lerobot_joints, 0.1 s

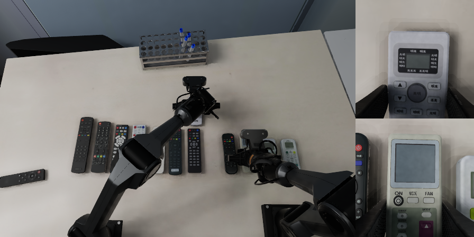R joints 38 88 -18 -70 14 99, 226 -220 17, 43 -3 -90, -8 -100 -1, 49. L joints -40 140 -118 15 59 -49, 410 -53 23, 26 -2 -97, -8 -100 0, 53. Camera 5 12 886, 40 0 -92, -7 -100 -4
{"right_j1.pos": 37.5, "right_j2.pos": 88.2, "right_j3.pos": -18.2, "right_j4.pos": -70.5, "right_j5.pos": 14.1, "right_j6.pos": 98.9, "right_grip.pos": 49, "left_j1.pos": -40.4, "left_j2.pos": 140.0, "left_j3.pos": -117.5, "left_j4.pos": 14.6, "left_j5.pos": 58.7, "left_j6.pos": -49.1, "left_grip.pos": 53}

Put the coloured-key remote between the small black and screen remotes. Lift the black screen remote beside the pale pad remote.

{"right_j1.pos": 38.0, "right_j2.pos": 88.3, "right_j3.pos": -18.5, "right_j4.pos": -68.6, "right_j5.pos": 14.9, "right_j6.pos": 97.1, "right_grip.pos": 35, "left_j1.pos": -40.4, "left_j2.pos": 140.5, "left_j3.pos": -117.6, "left_j4.pos": 14.1, "left_j5.pos": 58.4, "left_j6.pos": -49.0, "left_grip.pos": 39}
